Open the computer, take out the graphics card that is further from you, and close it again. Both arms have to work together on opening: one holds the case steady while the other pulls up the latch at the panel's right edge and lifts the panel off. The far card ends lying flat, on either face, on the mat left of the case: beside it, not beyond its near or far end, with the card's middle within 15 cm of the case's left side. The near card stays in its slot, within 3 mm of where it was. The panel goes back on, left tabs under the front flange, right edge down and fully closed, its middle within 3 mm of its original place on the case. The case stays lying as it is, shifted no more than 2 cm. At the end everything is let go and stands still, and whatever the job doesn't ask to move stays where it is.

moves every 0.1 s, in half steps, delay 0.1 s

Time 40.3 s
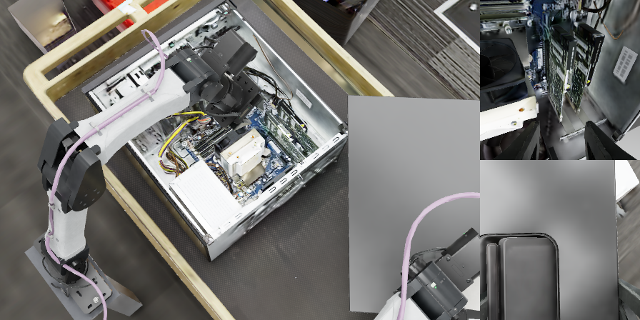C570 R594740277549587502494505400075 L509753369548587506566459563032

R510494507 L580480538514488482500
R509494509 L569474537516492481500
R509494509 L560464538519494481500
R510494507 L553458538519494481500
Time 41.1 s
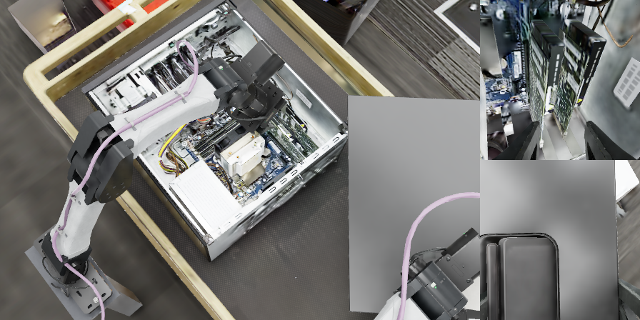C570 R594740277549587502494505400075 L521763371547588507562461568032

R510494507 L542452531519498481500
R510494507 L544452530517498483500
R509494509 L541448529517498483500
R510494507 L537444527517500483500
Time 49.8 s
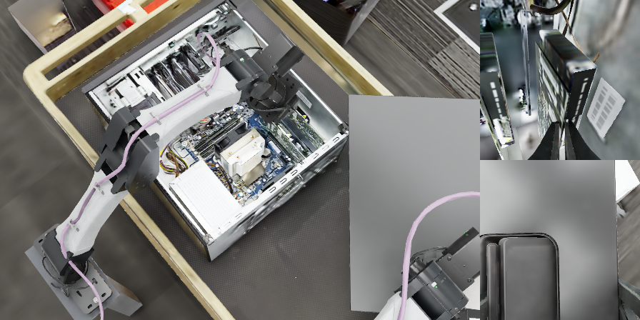C570 R594740278549587502494506400075 L529767379547588510564459565003

R506498505 L500492500
R506498505 L501490502
R508498504 L501492502
R508498504 L493464508500500497498
R506498505 L484436512
R506498505 L474410519500498490498
R506498505 L469400525502498486498
R508498504 L469434518497498490498
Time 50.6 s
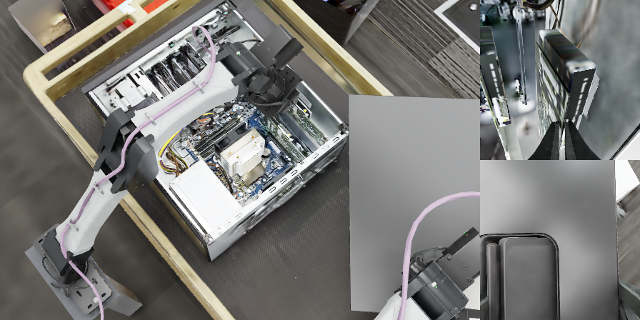C570 R594740278549587502494506400075 L528760380548587510563458565003

R508498504 L480452510500500493498
R508498504 L497466500500504493498
R506498505 L503470498501504494498
R506498505 L506470498501504492498
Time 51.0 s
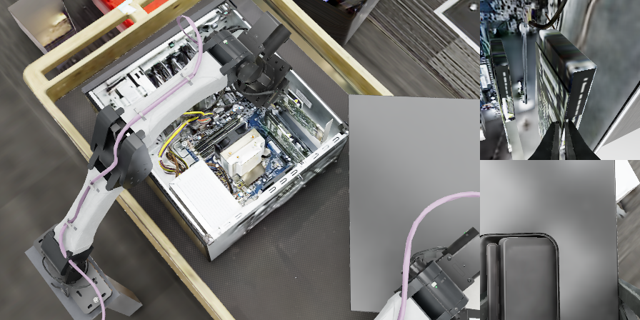C570 R594740278549587502494506400075 L524756382548587510561459567003

R506498505 L507472500502504493498
R506498505 L504482499501502494498
R506498505 L503484500
R506498505 L503490500
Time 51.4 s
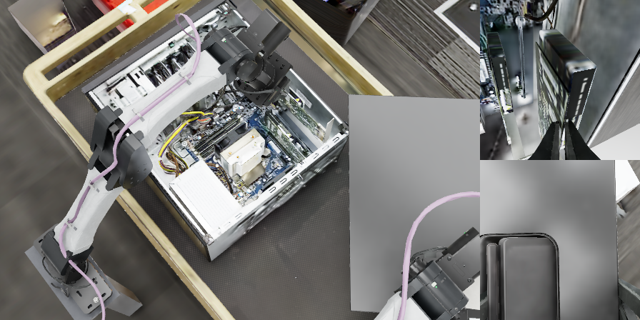C570 R594740278549587502494506400075 L524754382550586509561457567003

R508498504 L501490502
R508498504 L501490502
R506498505 L501492502
R506498505 L501494502
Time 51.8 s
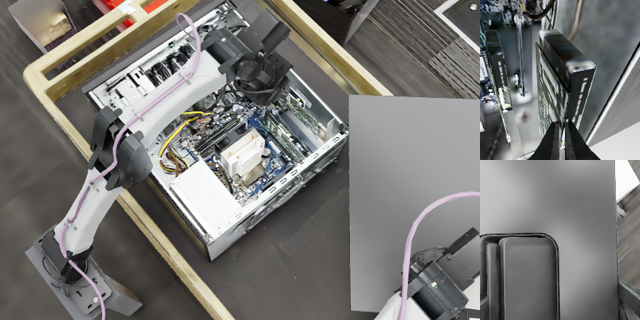C570 R594740278549587502494506400075 L524753382550586509561457566003

R506498505 L501496502
R508498504
R506498505
R506498505
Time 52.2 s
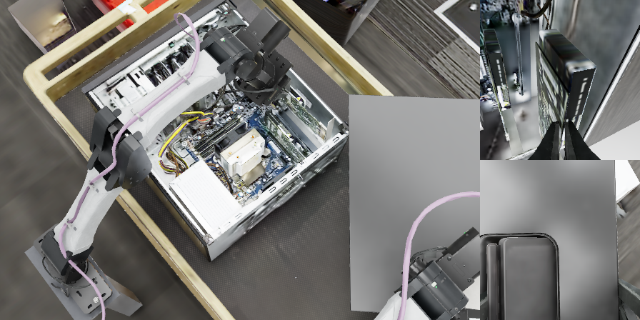C570 R594740278549587502494506400075 L525752382551586510561456566003

R506498505
R508498504 L480462507504498495498
R506498505 L461420514505496489498
R506498505 L443386517507496485498
R506498505 L429368522508496484498
R508498504 L414386528512502489498
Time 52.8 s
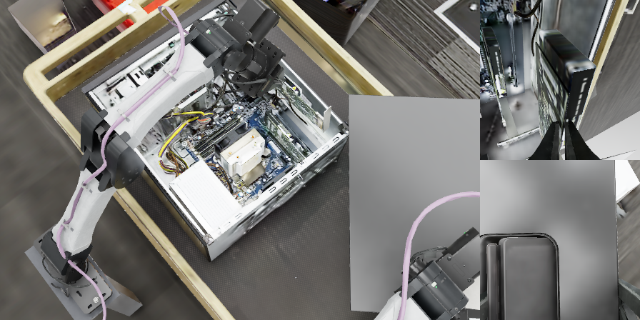C570 R594740278549587502494506400075 L520740384556582514557450566003

R506496505 L404418525513508498498
R506498505 L402464522513514508498
R506496505 L408492523512518513498
R508496504 L415502522513522515498
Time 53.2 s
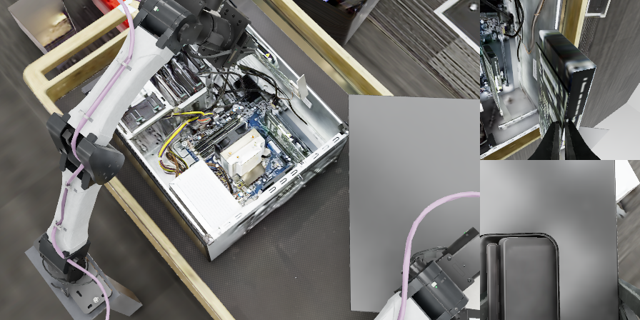C570 R594740278549587502494506400075 L505722391560577522554440560003

R506498505 L439514515509520513498
R506498505 L439510515512520513498
R506496505 L436502517514522512498
R506496505 L424498521517522513498
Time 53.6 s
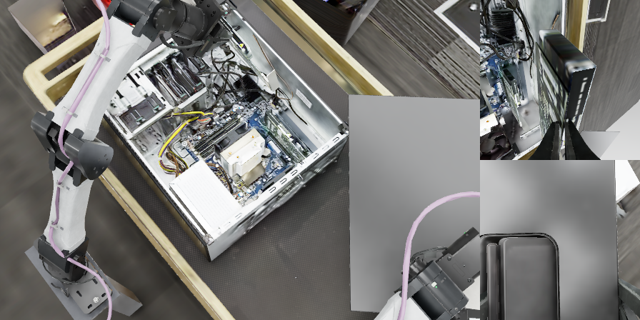C570 R594740278549587502494506400075 L493720395558578524562439549003

R506496505 L434502518513518511498
R506496505 L433498520515518511498
R508496504 L434496518517522513498
R508496504 L427494521518524514498
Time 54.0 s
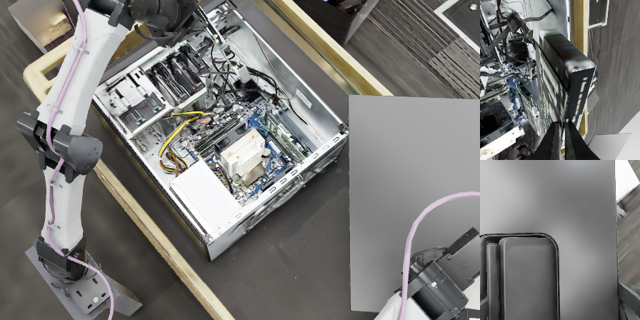C570 R594740278549587502494506400075 L482719399556579527567438542003

R506496505 L444498518514518512498
R506496505 L440514524513518515498
R506498505 L440534526510520520498
R506496505 L432534530511520522498
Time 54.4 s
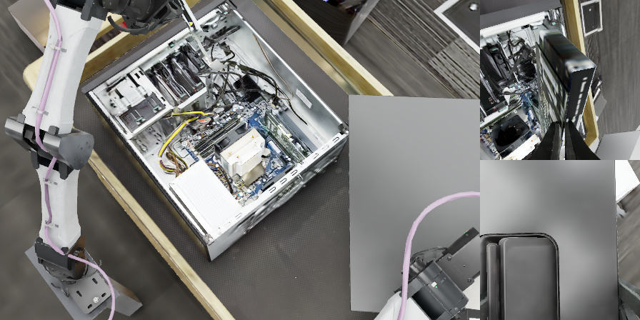C570 R594740278549587502494506400075 L470713403554577533573437527003

R506496505 L423530537516520525498
R506496505 L419536545518518529498
R508496504 L431544541514518529498
R506496505 L429548542515516534498
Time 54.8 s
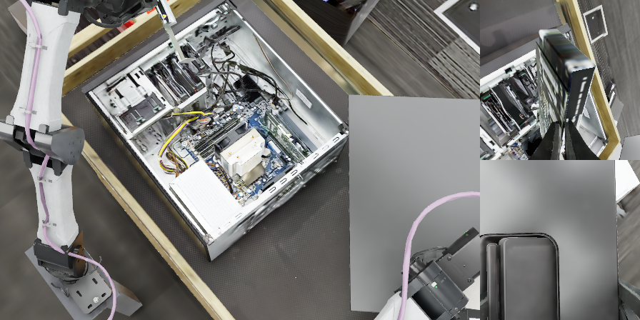C570 R594740278549587502494506400075 L457711407549577540580442514003

R506496505 L423546544517516537498
R506496505 L433544541515514534498
R508496504 L426536544516514535498
R506496505 L421524545520514537498
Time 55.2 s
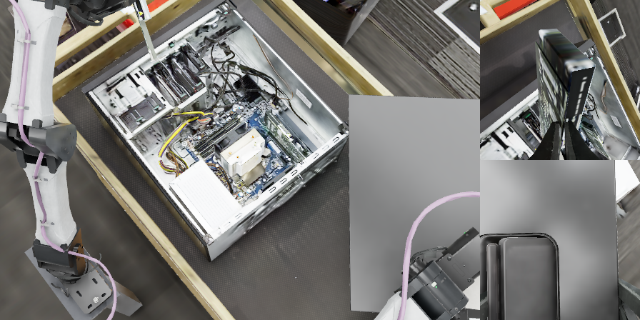C570 R594740278549587502494506400075 L447714411540581544589454505003

R506496505 L430522543519514533498
R506496505 L423532547516512535498
R508496504 L418534550515514538498
R506496505 L427532546513512535498
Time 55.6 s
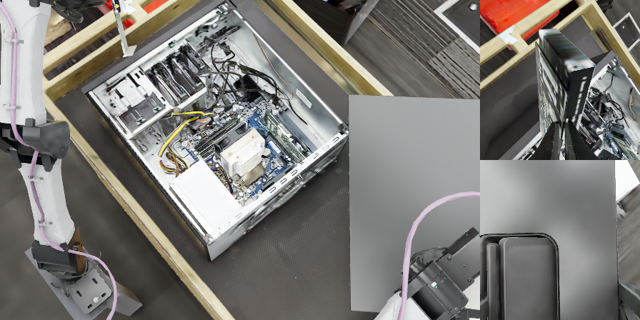C570 R594740278549587502494506400075 L437713414532580550594466496003

R506496505 L424536548513514538498
R506496505 L422542552512518541498
R506496505 L428556550507524544498
R506496505 L433572547500526544498
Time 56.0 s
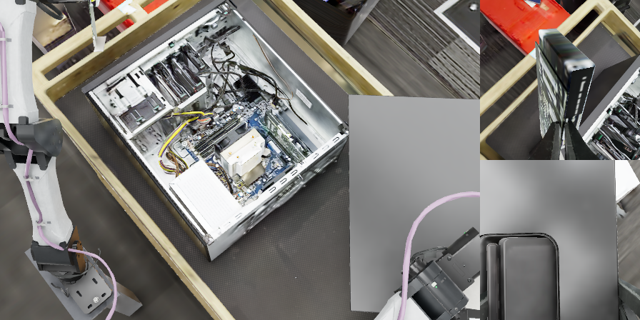C570 R594740278549587502494506400075 L426712418522580556598482487003

R506496505 L456596537487530544498
R506496505 L474616532479532543498
R506496505 L491634521468532541498
R506496505 L500638507462532540498
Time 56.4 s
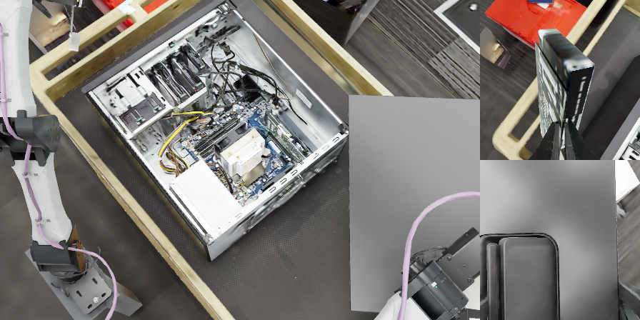C570 R594740278549587502494506400075 L419718421514583554597501474003

R506496505 L509642499459534539498
R506496505 L514640492458536538498
R506496505 L512640489457534539498
R506496505 L508646487454532539498
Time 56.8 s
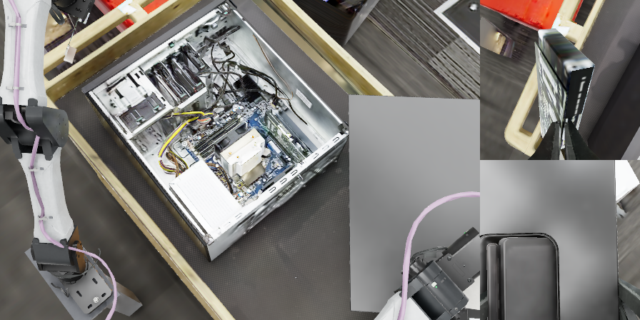C570 R594740278549587502494506400075 L422733421506592539588514455003

R506496505 L507650482452532540498
R506496505 L507646480452532540498
R506496505 L506642478454530539498
R506496505 L506644481456526535498
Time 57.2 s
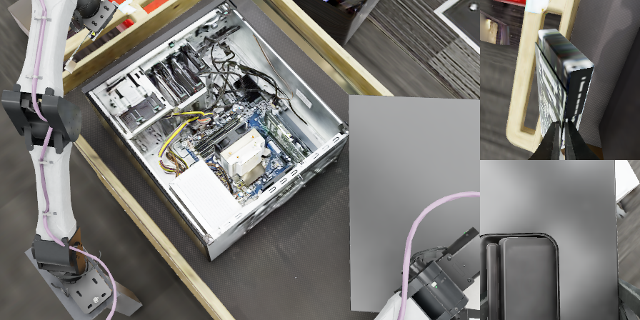C570 R594740278549587502494506400075 L425746420497597526579518441003

R506496505 L502640486461518528498
R506496505 L499630488467512522498
R508496504 L497618492470506517498
R506496505 L494594495477504512498
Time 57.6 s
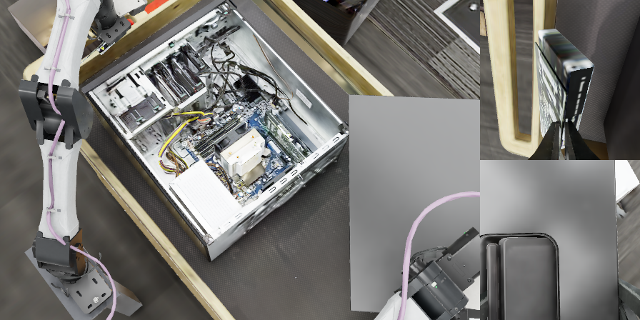C570 R594740278549587502494506400075 L428759419489598515571518432003

R506496505 L495588494478502511498
R506496505 L498578494481502509498
R506496505 L498574494483502510498
R506496505 L499578491481500509498
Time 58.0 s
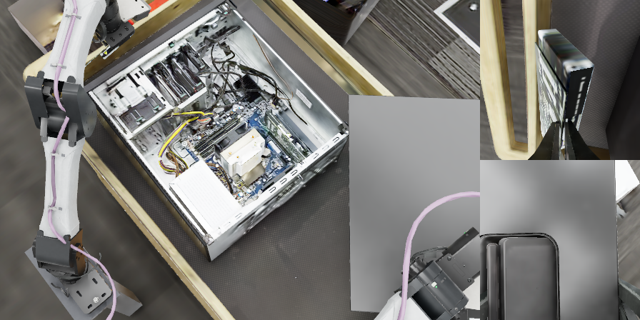C570 R594740278549587502494506400075 L428765420488599512570517431003

R506496505 L497578490480500510498
R506496505 L496576488480500510498
R506496505 L498576487480500510498
R506496505 L498572487481500509498
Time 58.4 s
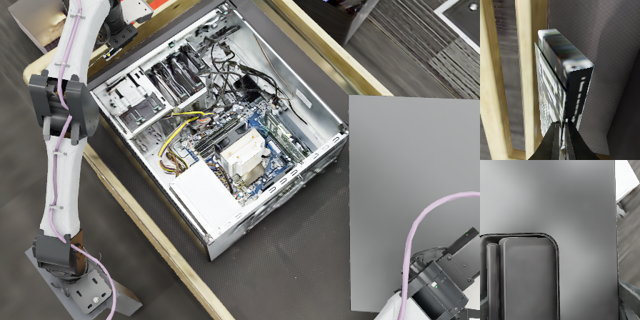C570 R594740278549587502494506400075 L429769421488599510570516430003

R506496505 L496564488481500509498
R508496504 L495560486483500507498
R506496505 L493558483481500509498
R506496505 L492556479481500509498
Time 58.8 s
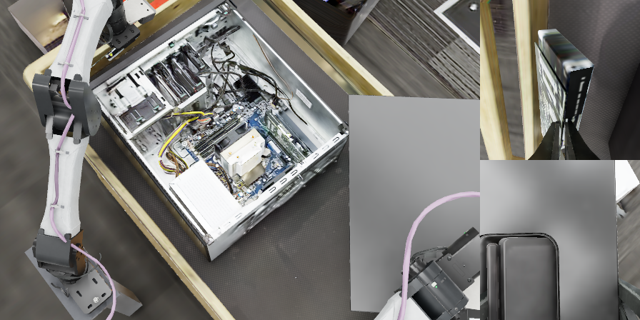C570 R594740278549587502494506400075 L429770422488599511569517430003

R506496505 L492554476481500509498
R506496505 L492556476481500509498
R506496505 L493550478481500509498
R506496505 L495536486486500505498
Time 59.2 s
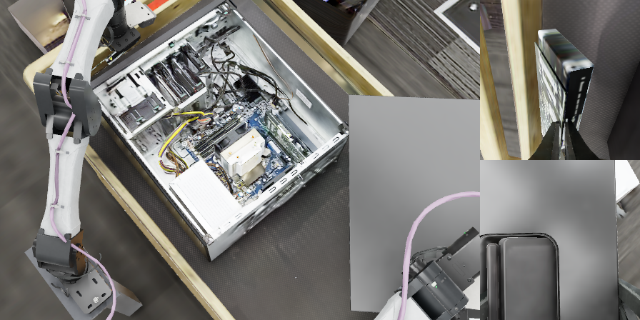C570 R594740278549587502494506400075 L429774421486599507569515429003

R506496505 L497518492492500503498
R506496505 L498496497
R506496505 L498480501
R506496505 L500480503
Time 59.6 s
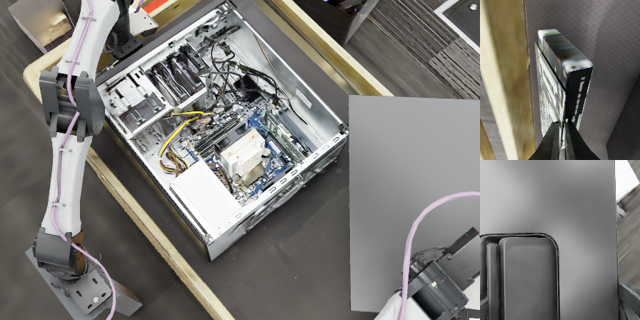C570 R594740278549587502494506400075 L429779419484599501568512428003

R506496505 L500484503
R506496505 L500488500
R506496505 L500492500
R506496505 L500492500
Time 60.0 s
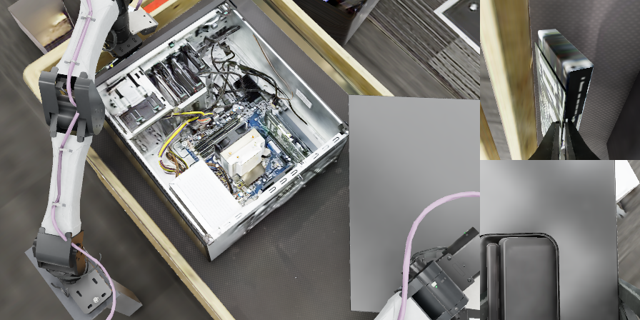C570 R594740278549587502494506400075 L429778420484599502568513428003

R506496505 L500494500
R508496504 L501494502
R506496505 L501494502
R506496505 L498504504502500503498
R506496505 L496516505501502509498
R506496505 L495526506499502513498
R506496505 L496536505498504514498
R506496505 L498542504497504512498
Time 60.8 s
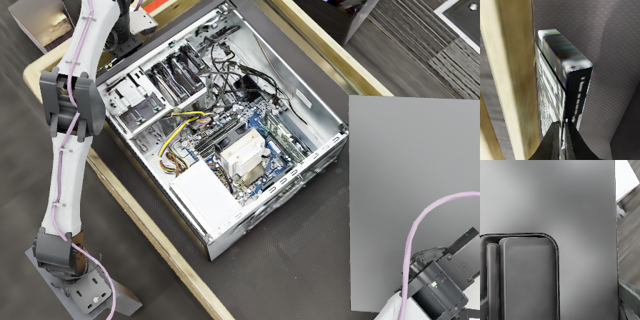C570 R594740278549587502494506400075 L428778420481598503568516428003

R506496505 L498550501494502512498
R506496505 L497560500491500511498
R506496505 L496568495488500511498
R506496505 L500570493486500505498
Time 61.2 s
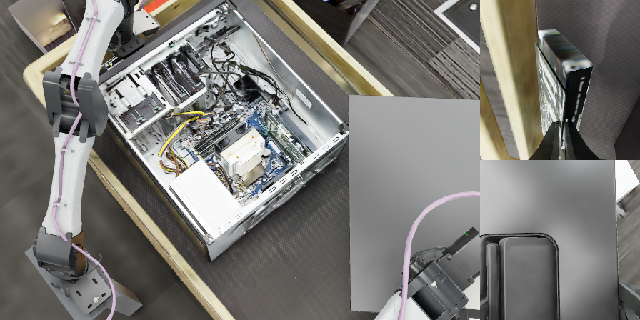C570 R594740278549587502494506400075 L428779421477597504566519427003

R506496505 L502562489486500498498
R506496505 L506554488486500495514
R506496505 L511554485484500492506
R506496505 L511558482483500490500
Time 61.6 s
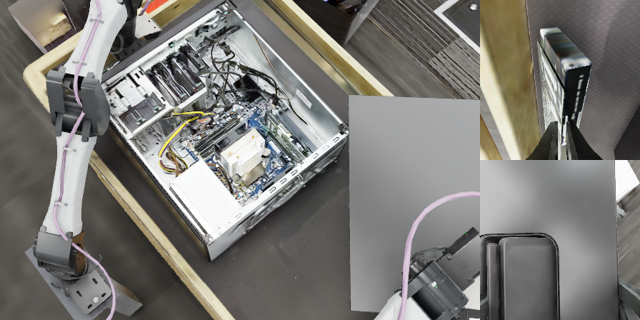C570 R594740278549587502494506400075 L429782420476597502566518427008

R506496505 L510560480482502489500
R506496505 L509562481480502490505
R508496504 L507566480480502490505
R506496505 L506566478479502488505
